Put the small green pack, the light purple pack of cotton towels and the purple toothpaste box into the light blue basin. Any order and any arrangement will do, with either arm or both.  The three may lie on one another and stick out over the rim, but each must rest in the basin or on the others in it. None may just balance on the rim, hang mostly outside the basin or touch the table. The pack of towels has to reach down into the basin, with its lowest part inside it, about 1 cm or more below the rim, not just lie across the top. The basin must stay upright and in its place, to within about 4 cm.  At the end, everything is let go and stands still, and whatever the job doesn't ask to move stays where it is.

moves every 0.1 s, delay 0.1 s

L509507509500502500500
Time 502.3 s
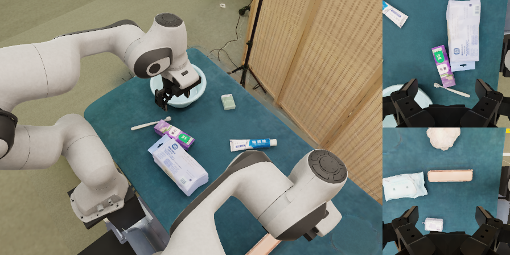C558 R560702304501600501422502438085e465619229 L484703400502600498422500437085e390618330

L517514517500504500500
L525521525500506500500
L529527531499508502500
L532529534499508503500
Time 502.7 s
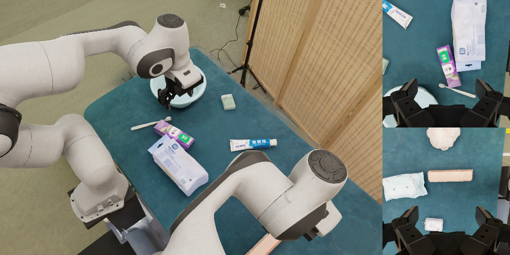C558 R560702304501600501422502438085e465619229 L488706404504600499420503440085e395616333

L533530536499508503500
L533529537499509503500
L533529537499509503500
L532528536500509503500
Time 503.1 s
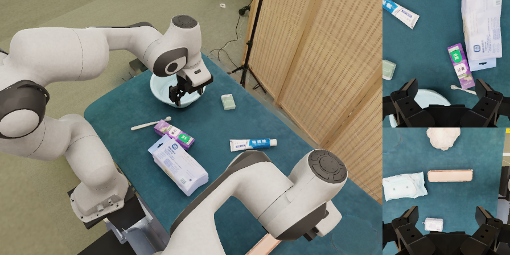C558 R560702304501600501422502438085e465619229 L497713413503600498416502446085e407612343

L532528536500509502500
L533528535500509502500
L533528535500509502500
L533528534500509502500
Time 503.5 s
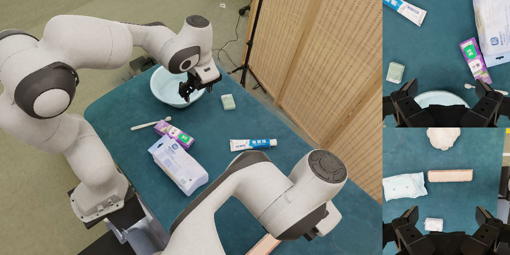C558 R560702304501600501422502438085e465619229 L506721423503600499412502453085e421611354

L534529534500509502500
L534529534500509502500
L534529534500509502500
L534529534500508501500
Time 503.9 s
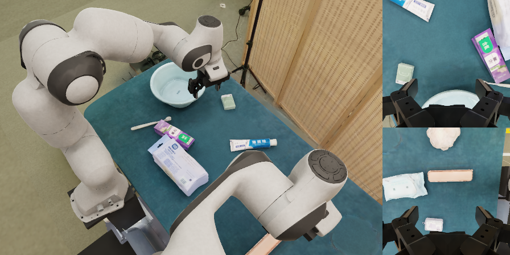C558 R560702304501600501422502438085e465619229 L514727432502600499408501460085e432613363

L534529534500508501500
L534529534500508501500
L534530534500508501500
L535530534500508501500
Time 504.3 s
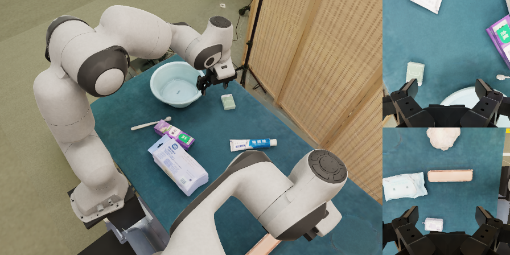C558 R560702304501600501422502438085e465619229 L522733439501600500406501466085e441617370

L535530535500508500500
L535531535499508500500
L534531535499508500500
L533533534499508500500
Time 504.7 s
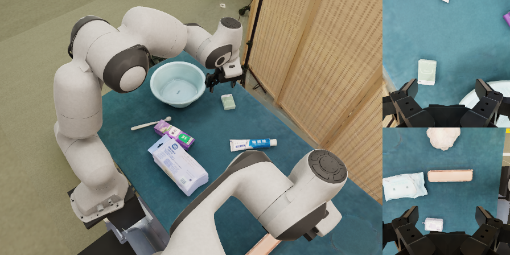C558 R560702304501600501422502438085e465619229 L531741449500600501403500474085e452624379

L532535533499507500500
L524528524499505500500
L520529519498504500500
L516529514498503499500
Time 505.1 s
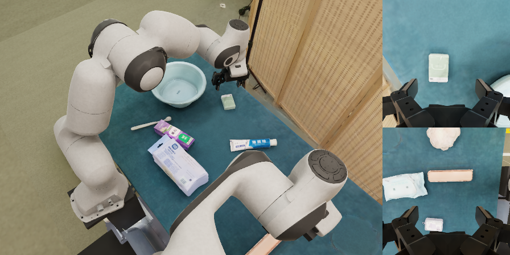C558 R560702304501600501422502438085e465619229 L537748455499600501402500479085e459631384

L514528512498503499500
L511522509499502499500
L509521506
L507519504
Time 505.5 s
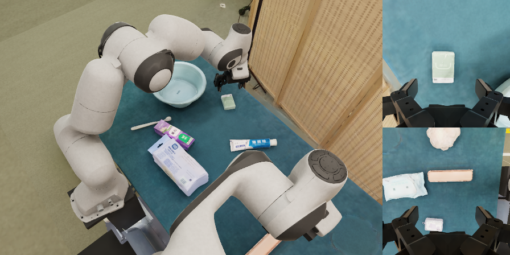C558 R560702304501600501422502438085e465619229 L539754458499600501402499480085e462635387

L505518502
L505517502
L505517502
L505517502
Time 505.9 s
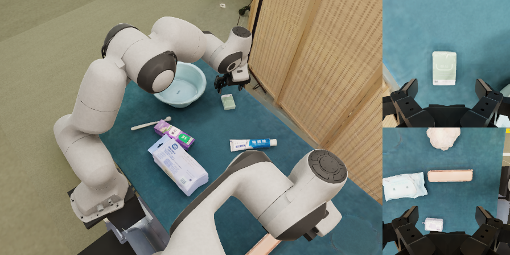C558 R560702304501600501422502438085e465619229 L539757458499600501402499480085e464637388

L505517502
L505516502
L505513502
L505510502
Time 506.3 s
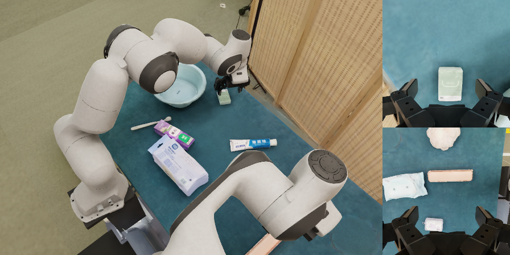C558 R560702304501600501422502438085e465619229 L539760458499600501402499480085e465638389

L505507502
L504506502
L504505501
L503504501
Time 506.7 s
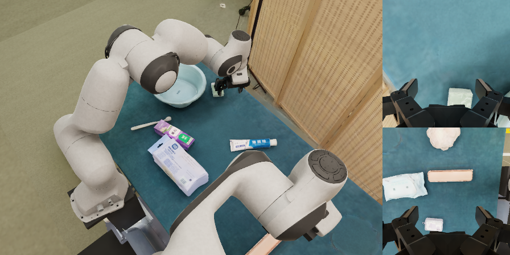C558 R560702304501600501422502438085e465619229 L540762458500600500402500481085e465639390

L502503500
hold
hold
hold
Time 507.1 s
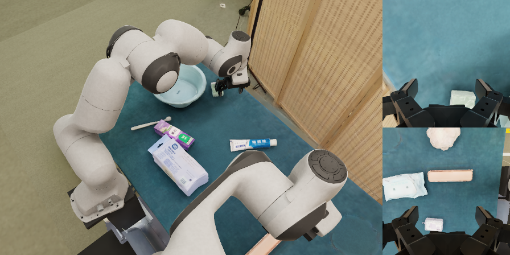C558 R560702304501600501422502438085e465619229 L541763458500600500402500481085e465640390

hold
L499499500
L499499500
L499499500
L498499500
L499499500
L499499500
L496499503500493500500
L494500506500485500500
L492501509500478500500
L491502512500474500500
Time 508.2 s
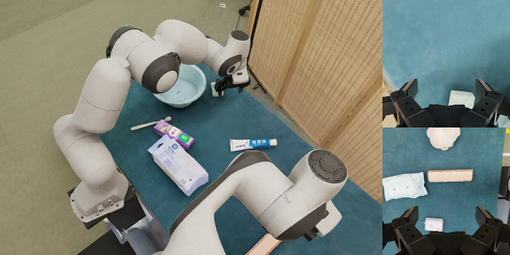C558 R560702304501600501422502438085e465619229 L540762460501600499404501472085e465640390

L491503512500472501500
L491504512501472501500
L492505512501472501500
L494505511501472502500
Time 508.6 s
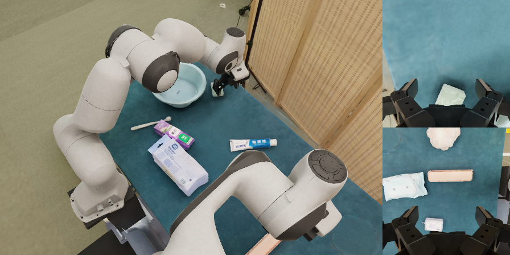C558 R560702304501600501422502438085e465619229 L536763463502600499417501444085e465640391

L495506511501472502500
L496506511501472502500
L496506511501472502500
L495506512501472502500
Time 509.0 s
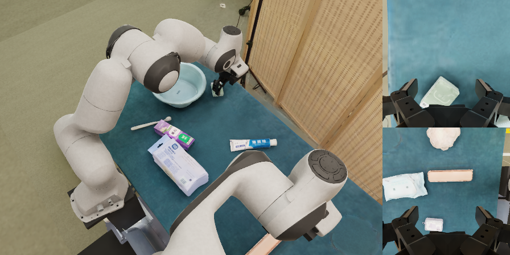C558 R560702304501600501422502438085e465619229 L535763466502600499433501426085e466641391

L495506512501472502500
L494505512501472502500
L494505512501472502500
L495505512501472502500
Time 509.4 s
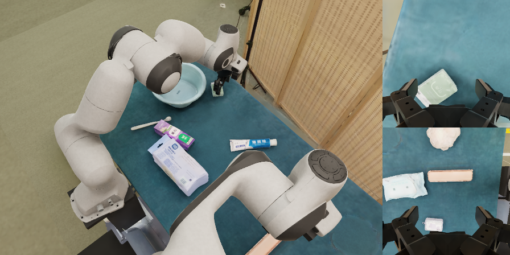C558 R560702304501600501422502438085e465619229 L533764470502600499455500411085e466642392

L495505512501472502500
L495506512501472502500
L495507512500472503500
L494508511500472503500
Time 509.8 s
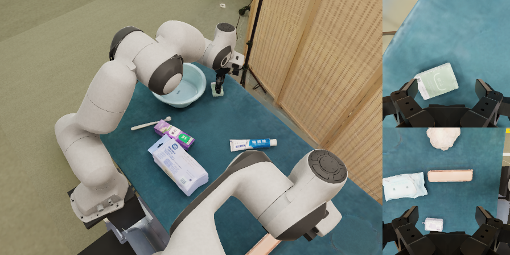C558 R560702304501600501422502438085e465619229 L531765473503600500481500402085e467643392

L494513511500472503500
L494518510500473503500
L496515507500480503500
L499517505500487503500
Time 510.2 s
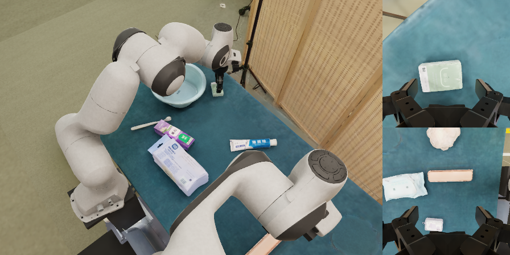C558 R560702304501600501422502438085e465619229 L528769476502600499506499400085e469645393

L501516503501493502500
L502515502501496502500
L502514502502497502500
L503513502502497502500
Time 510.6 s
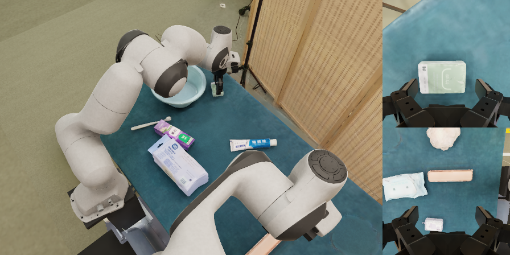C558 R560702304501600501422502438085e465619229 L528773476501600499510499401085e470648394

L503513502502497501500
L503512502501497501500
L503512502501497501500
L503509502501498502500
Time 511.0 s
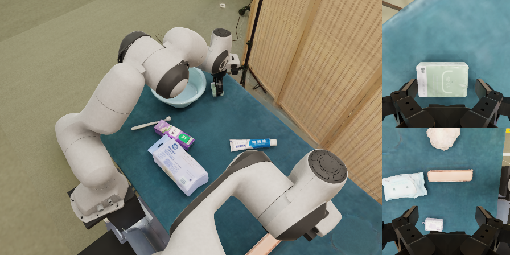C558 R560702304501600501422502438085e465619229 L528776476501600499511499401085e471650395

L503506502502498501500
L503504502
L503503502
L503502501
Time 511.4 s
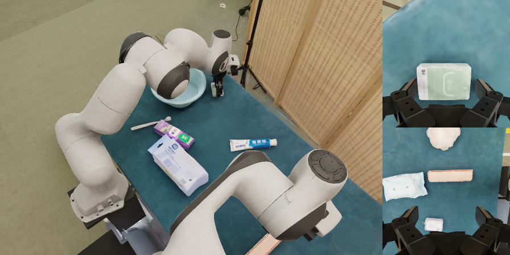C558 R560702304501600501422502438085e465619229 L528776477501600500511499401085e472650395

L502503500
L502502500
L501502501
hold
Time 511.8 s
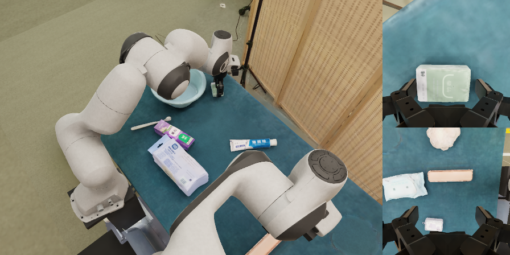C558 R560702304501600501422502438085e465619229 L529777476501600500513500401085e472651394

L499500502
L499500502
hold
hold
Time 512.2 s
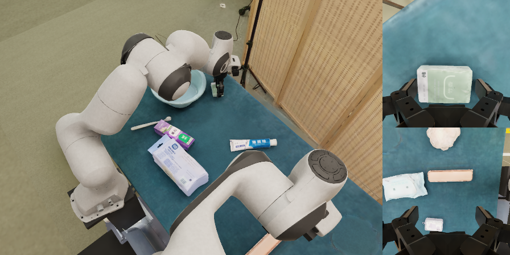C558 R560702304501600501422502438085e465619229 L529777477501600501513501401085e473651394

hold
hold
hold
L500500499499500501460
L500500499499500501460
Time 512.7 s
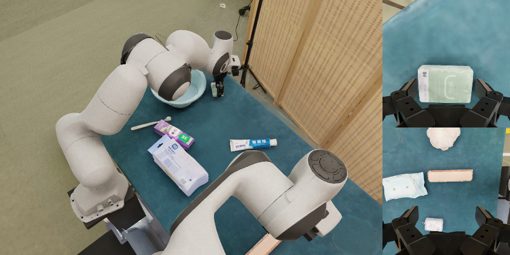C558 R560702304501600501422502438085e465619229 L529777477501600501513501401076e473651394

L500500499499500501460
L499500499499500501460
L498502497499500501460
L498501498499500501460
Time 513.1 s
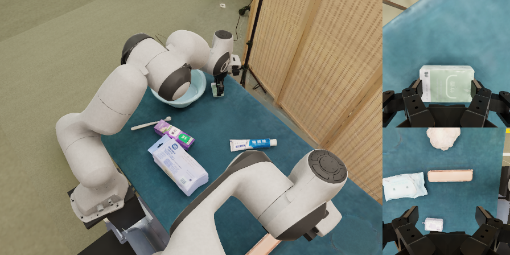C558 R560702304501600501422502438085e465619229 L529777477501600501513501401065e473651394

L498501498499500501460
L498501498
L498501498
L498501499
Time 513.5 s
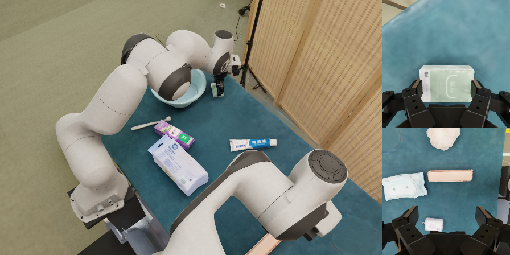C558 R560702304501600501422502438085e465619229 L529777477500600500513500401065e473651394

L498501499
L499488499
L499474500
L499460500
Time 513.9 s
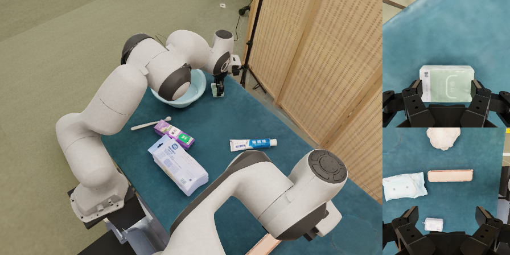C558 R560702304501600501422502438085e465619229 L529776477499600499513499401065e472650394

L500447501
L498439500
L496437499
L488441498
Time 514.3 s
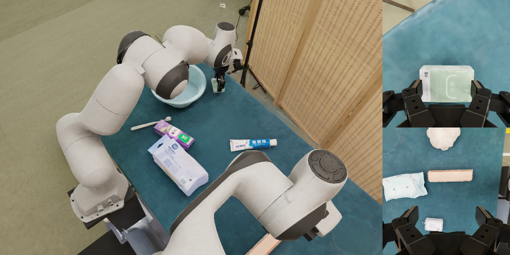C558 R560702304501600501422502438085e465619229 L529764478499600499513499401065e470646392

L480446496
L469456494
L461463491
L454472489
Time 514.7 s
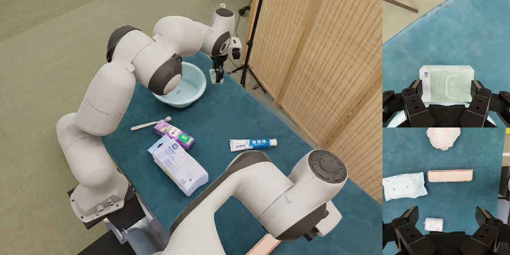C558 R560702304501600501422502438085e465619229 L522751479498600500515500401065e464638389

L451478487
L449484487501502498490
L450488488502503497490
L450490490502503496490
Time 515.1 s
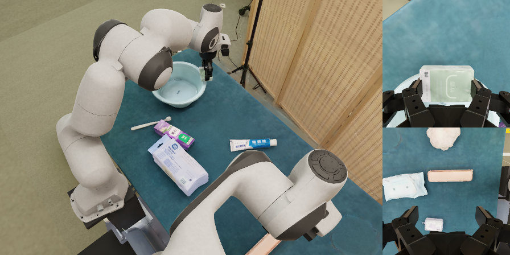C558 R560702304501600501422502438085e465619229 L510748477497600498516499401065e459632386

L451491490502503496490
L450491491502503496490
L451491492503503496490
L452490491503503496490
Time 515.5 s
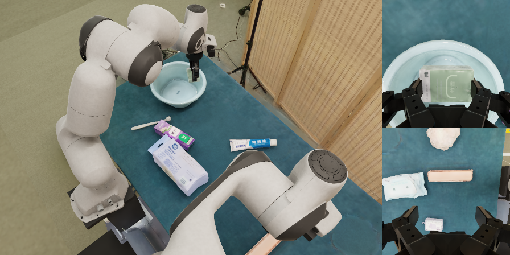C558 R560702304501600501422502438085e465619229 L495749476497600498516498401065e452627384

L452491491503504496490
L453495491503504496490
L454499491503504496490
L461510492503503497490
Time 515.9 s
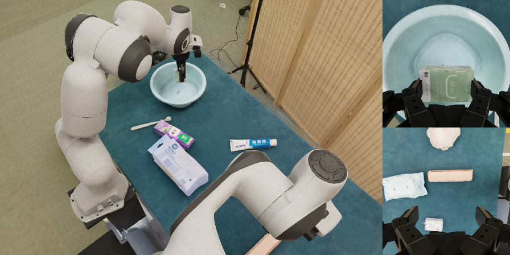C558 R560702304501600501422502438085e465619229 L481749474498600498516498401065e447624383

L468520492503503497490
L480530493503503497490
L489537495503503497490
L498540498503503496490
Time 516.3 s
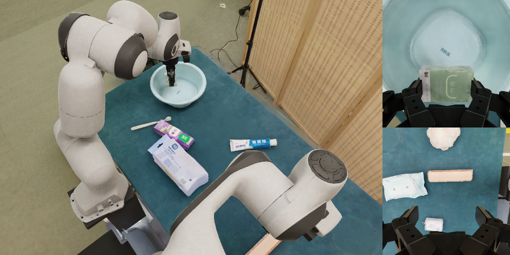C558 R560702304501600501422502438085e465619229 L472756472497600498515499401065e445624384

L503539500502502496490
L504534502502502497490
L504522503502502497490
L504515505503502496490
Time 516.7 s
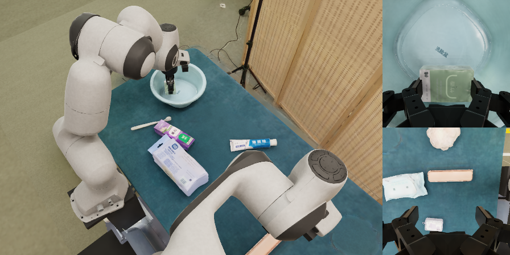C558 R560702304501600501422502438085e465619229 L472768471496600498514498401065e449627388

L505510507503502496490
L505509507503501495490
L505509507503501496490
L505509507503501496490
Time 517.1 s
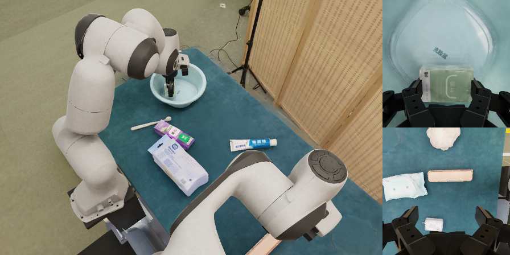C558 R560702304501600501422502438085e465619229 L472771470497600498514498401065e451629390

L506509507503502496490
L506509507503502496490
L506508507503502496490
L505505507503501496490
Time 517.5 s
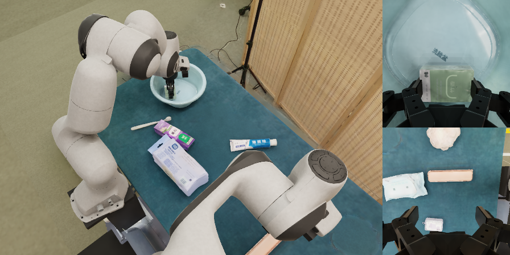C558 R560702304501600501422502438085e465619229 L472774470497600498514498401065e452631391

L505502507503501496490
L505500507503501496490
L505498507503502496490
L505498507503502496490
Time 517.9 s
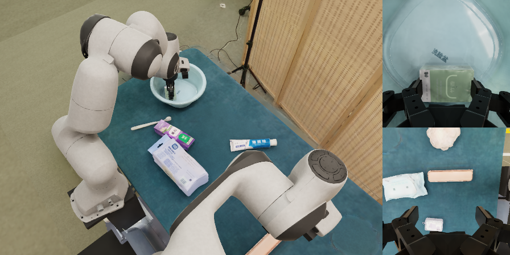C558 R560702304501600501422502438085e465619229 L472775471497600499514499401065e452632392

L504498506502501497490
L502498503
L501498501
hold
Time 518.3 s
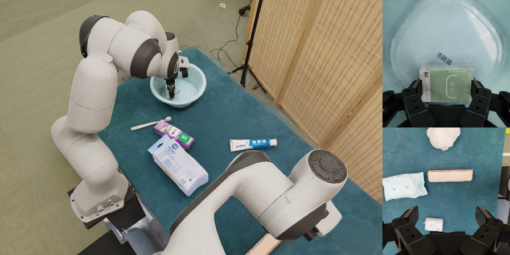C558 R560702304501600501422502438085e465619229 L473775472500600500513500401065e452632393

hold
hold
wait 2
L500499499500500500520
L500499499500500500520
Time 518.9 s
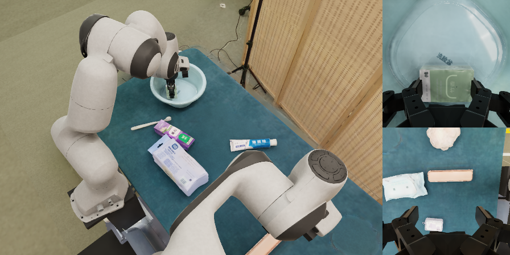C558 R560702304501600501422502438085e465619229 L473775472500600501513501401065e452632393

L500499499500500500520
L500499499500500500514
hold
hold
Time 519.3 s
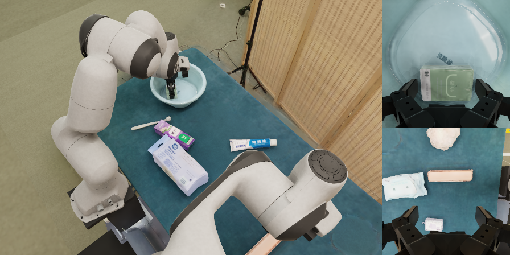C558 R560702304501600501422502438085e465619229 L473775473500600501513501401085e451631392

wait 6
L499486499
L499473499
L499460498
L497451496
L495448492
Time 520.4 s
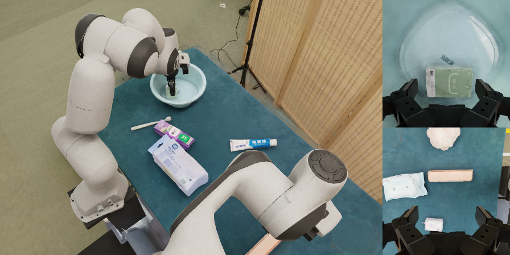C558 R560702304501600501422502438085e465619229 L474767474502600502512501401085e448628389

L494449490499501502500
L493454481499504502500
L492459474498507501500
L491470463498511501500
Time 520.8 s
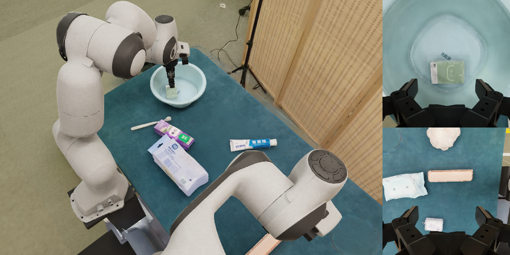C558 R560702304501600501422502438085e465619229 L474751471503600501508501400085e440620381

L490478456498514500500
L489488450499517500500
L488495448499518500500
L488499448499519499500
